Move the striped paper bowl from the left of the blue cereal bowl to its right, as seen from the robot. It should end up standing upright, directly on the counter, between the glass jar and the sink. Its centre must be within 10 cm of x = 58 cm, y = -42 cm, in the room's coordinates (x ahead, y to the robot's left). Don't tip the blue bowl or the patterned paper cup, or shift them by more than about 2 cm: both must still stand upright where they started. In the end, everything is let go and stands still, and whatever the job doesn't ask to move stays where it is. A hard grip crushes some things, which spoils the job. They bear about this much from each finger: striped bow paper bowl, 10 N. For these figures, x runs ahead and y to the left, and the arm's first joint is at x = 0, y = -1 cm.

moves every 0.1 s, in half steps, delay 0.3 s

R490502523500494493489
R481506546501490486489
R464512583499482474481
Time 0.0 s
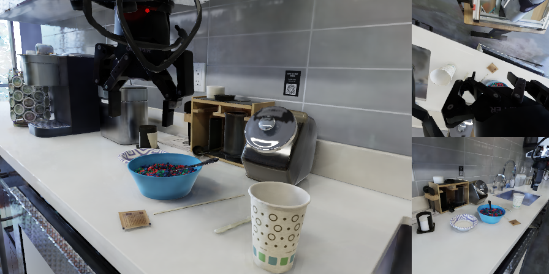C513 R475519351495600504408493540088e387433274

R450518607501476466490
R435524624501472458480
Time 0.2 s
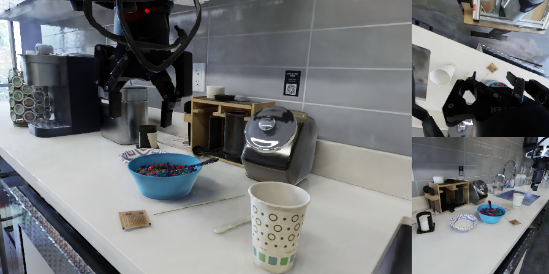C513 R475519352495600504408494539081e387433274

R429526629502470454489
R427530628502468454479
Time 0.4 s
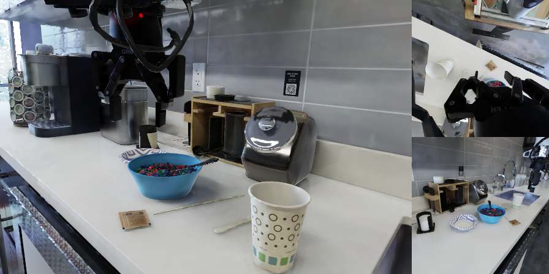C513 R472520359501600504406499534071e387433274

R427532628503468452489
R429536629502468454479
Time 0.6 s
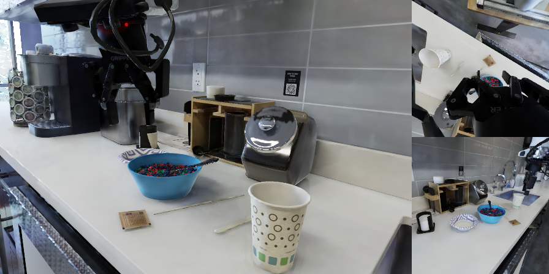C513 R467522369510599504404509526061e387433275

R429542632502468454487
R428546633502468457489
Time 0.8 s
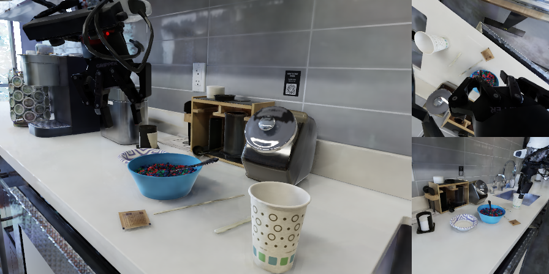C513 R461524379522597505404521518051e386432276

R429552636501466458500
R432556639501468458500
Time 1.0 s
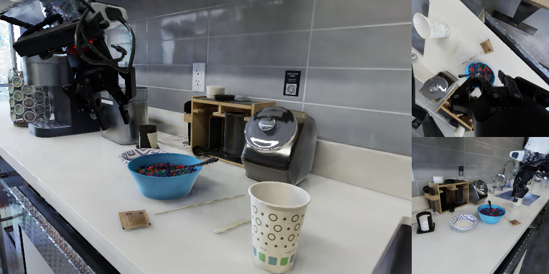C513 R456526388534594508406533509041e386431279

R437556642500468460500
R439558649501468461500
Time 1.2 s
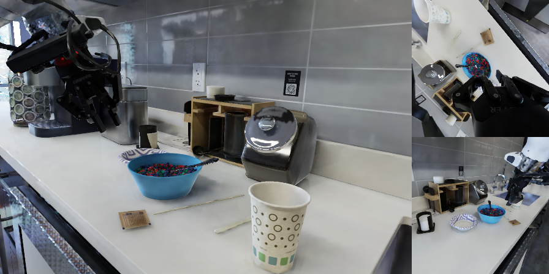C513 R449530398544589512410544501034e385430285

R439564656500468463500
R451570650501470468500
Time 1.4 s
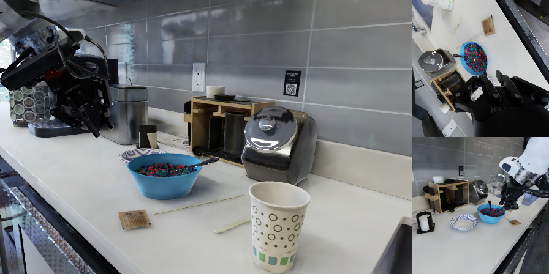C513 R444534406554583516417555493034e385428293

R462574641501474471500
R487568618503482480500
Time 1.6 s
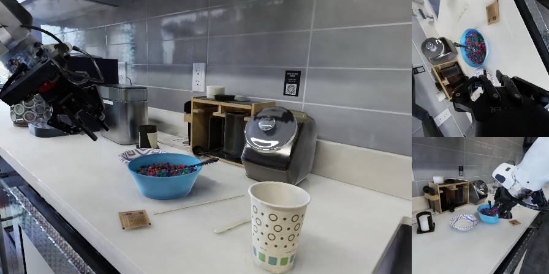C513 R439537415562575521426566485034e386427303

R503564597504486485500
R510544567502494494500
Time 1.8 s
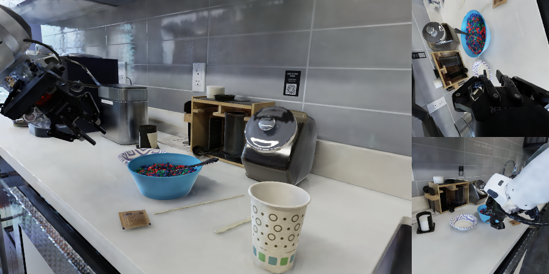C513 R435542424568568527436573478034e391426314

R508526543
R504508528
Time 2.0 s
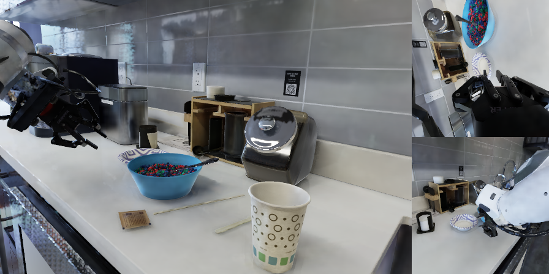C513 R433547431571563532442577474034e399427324

R503494520
R502490514
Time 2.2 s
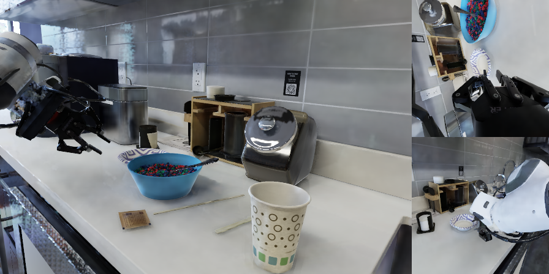C513 R434551435571563533444578473034e406429330

R504490511
R504494508
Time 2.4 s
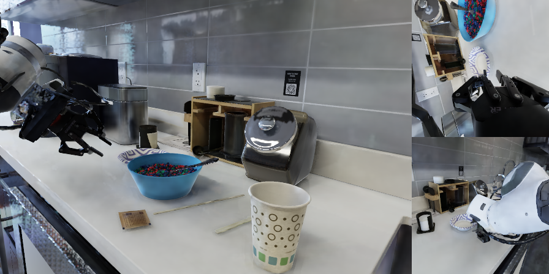C513 R434553437570563533443577472034e408429333

R504498505
hold
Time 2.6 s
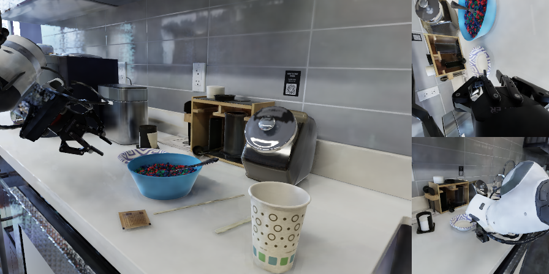C513 R434552437571563533444578473034e409429333

hold
hold
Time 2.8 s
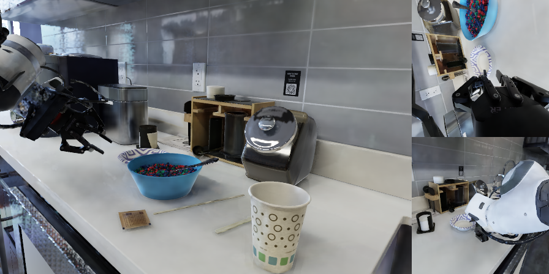C513 R434551438571562533444579474034e409429333

hold
hold
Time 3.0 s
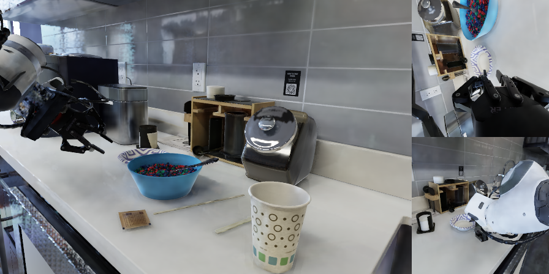C513 R434551438571562533444579474034e409430333

hold
hold
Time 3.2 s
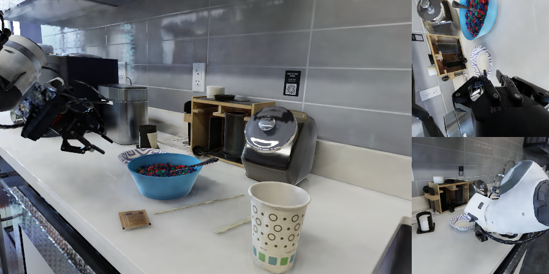C513 R434551438571562533444579474034e409430333

R504510501
R510522503
R516532505
R521540506
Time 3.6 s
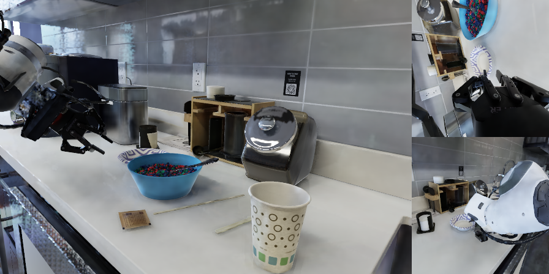C513 R434551438571562533444579474034e409430333

R526540509
R529540511
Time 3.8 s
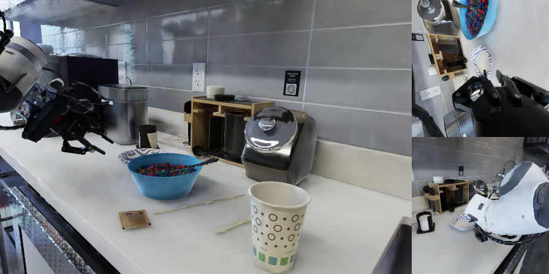C513 R435552438572561534445579474034e410430334

R529536514
R531534515
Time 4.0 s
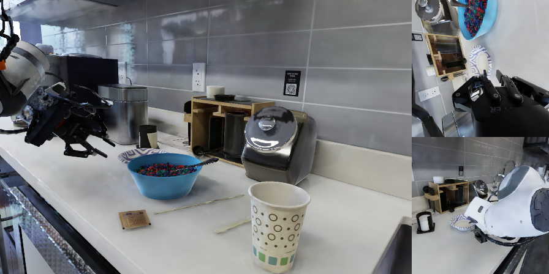C513 R436555439572561534445579474034e413431336

R531532515
R531530515
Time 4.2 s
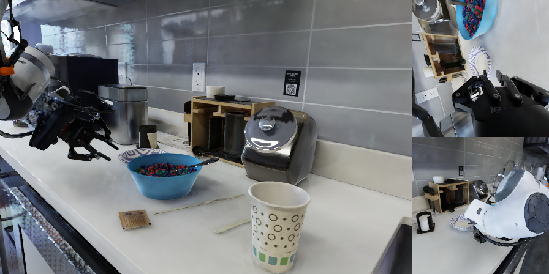C513 R439557439572561534445579474034e415432338

R529528514499500502493
R526524512499500502493
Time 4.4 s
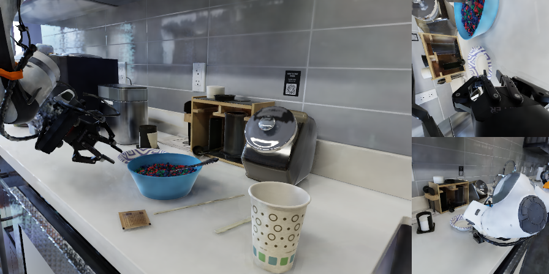C513 R441559440572561534445579474034e418434340

R522522511
R518518509
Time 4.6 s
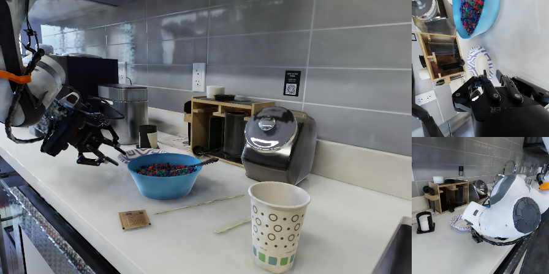C513 R443561442572561534445579474033e420435342

R515516506
R515514506
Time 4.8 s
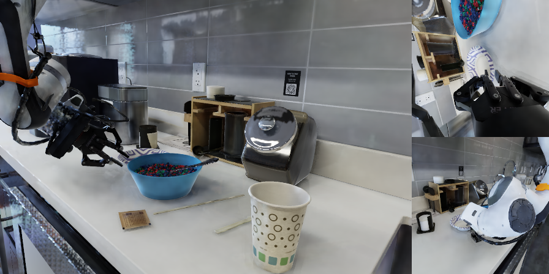C513 R445562442571561534444579474027e422436343

R512514504500500500488
R510516503500500500488
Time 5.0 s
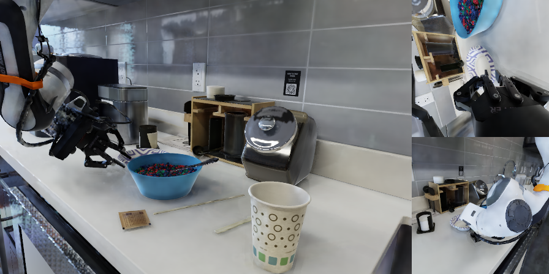C513 R446563443571561534444579474027e423437344

R508516503500500500491
R506516502
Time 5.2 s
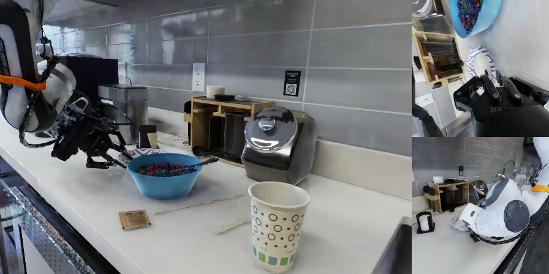C513 R447564444571561534444579474025e424437344

R506516502
R506514502
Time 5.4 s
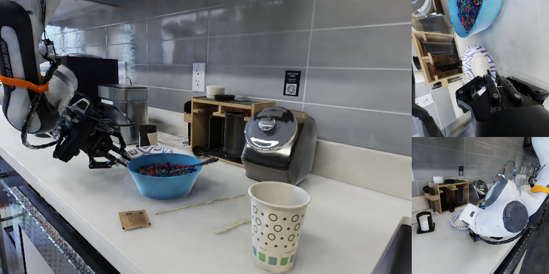C513 R448565444571561534444579474015e425438345

R506514499
R506514499
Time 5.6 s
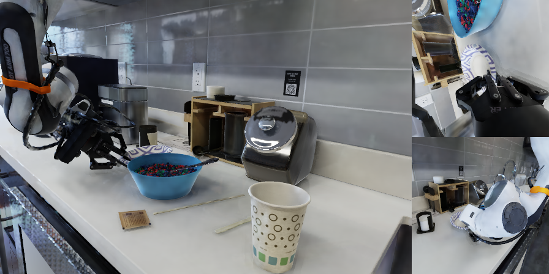C513 R448565444572561534444579475015e425438345

R507512498
R507508498
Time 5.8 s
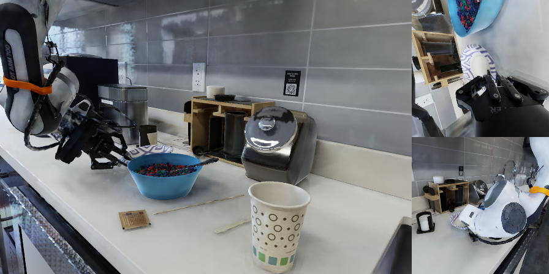C513 R449565445572561534445579475015e425439346

R505508496
R502508497
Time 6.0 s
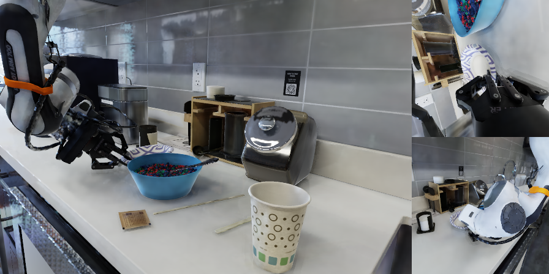C513 R449565445572561534445580475015e426439346

R501508498
R500508497
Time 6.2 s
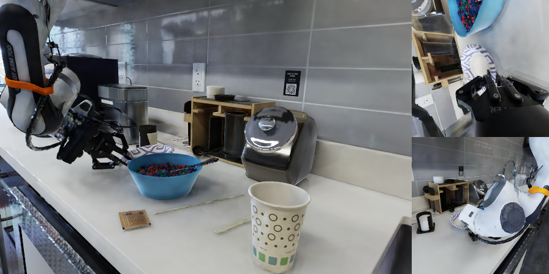C513 R449565445572561534445580475015e426439346

R500508497
R497508498
R497508498
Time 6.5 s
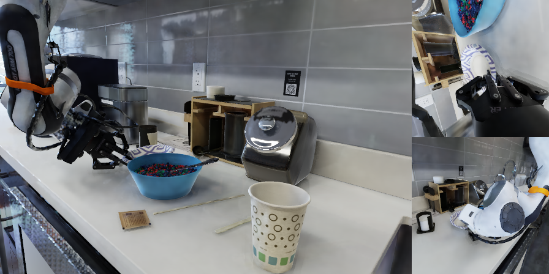C513 R450565445572560534445580475015e426439346

R495508496
R497500498
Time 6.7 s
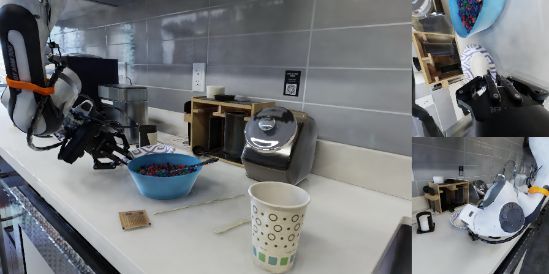C513 R450565445572560534445580475015e426439346

R497492498
R490478497
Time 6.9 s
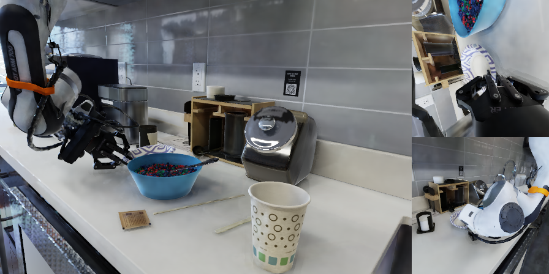C513 R450565445572560534445580475015e426439346

R481464496496498505500
R472436494495500506500
R468410493495498504500
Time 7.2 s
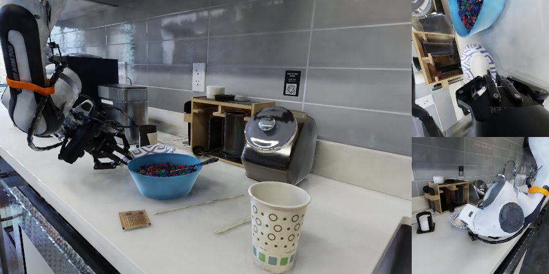C513 R450565445572560534445580475015e425439346

R469392492
R473388490497498500500
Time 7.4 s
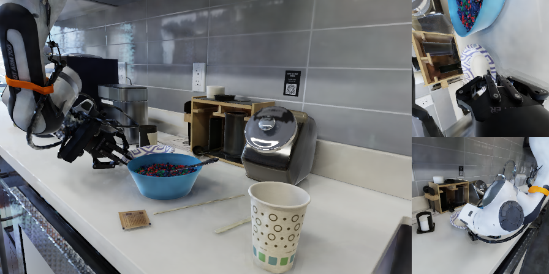C513 R449565445571562533443578475015e425438345

R482408484
R488428479
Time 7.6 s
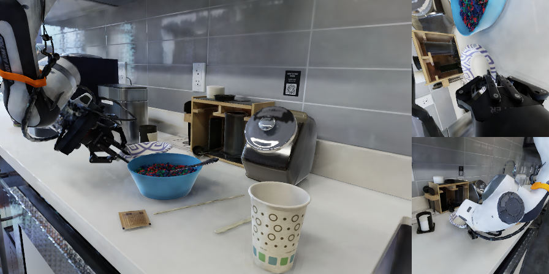C513 R447560446570564532442577474015e422436343

R494456475
R496476475
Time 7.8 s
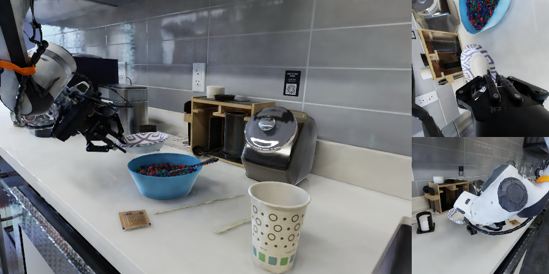C513 R445553447569564532441576474015e418433339

R498488476
R497492478
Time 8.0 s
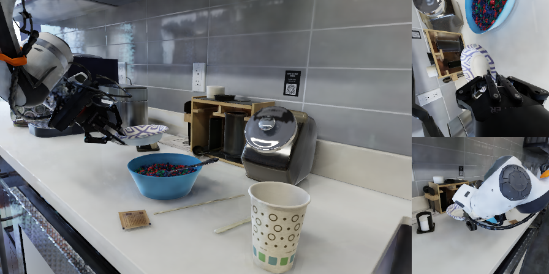C513 R444549447569564532441577474015e415432337

R498490483
R498490489
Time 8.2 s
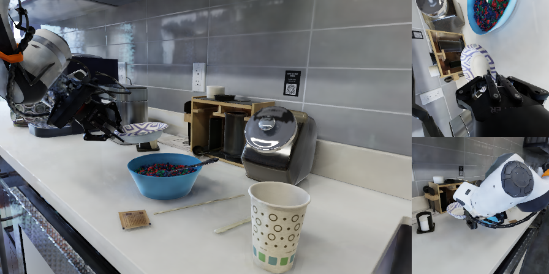C513 R444547447570564532441577474015e413431335

R499492494
R498496499
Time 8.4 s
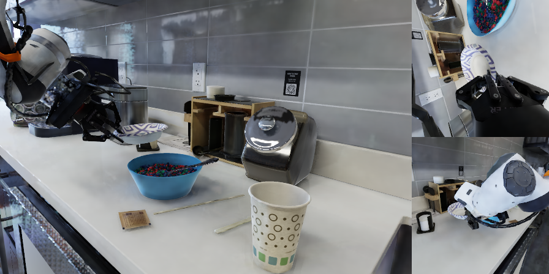C513 R444547445569565532441576473015e412430334

hold
hold
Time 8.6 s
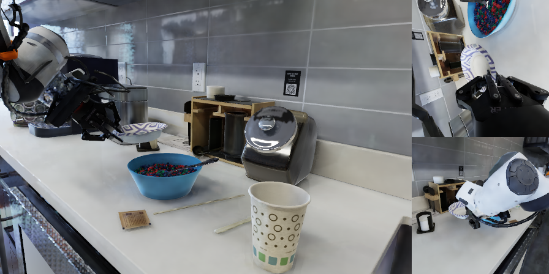C513 R444546444570564532442577473015e411430333

R500504503
R500504503
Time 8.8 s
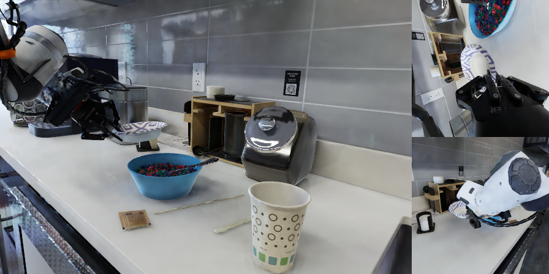C513 R444545444570564532442577473015e410429332

R500504503
R499504504
R499504504
R499504504
R499502504
R499502504
R499502504
R499502504
R499502504
R499500504
R499498504
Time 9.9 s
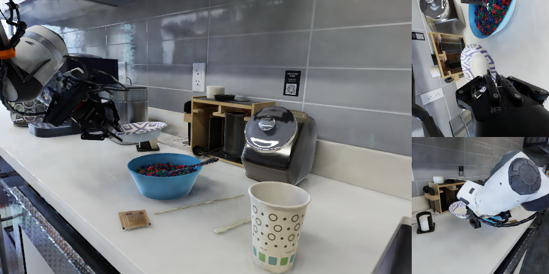C513 R444546444570564532442577473015e410429332

R500498503
hold
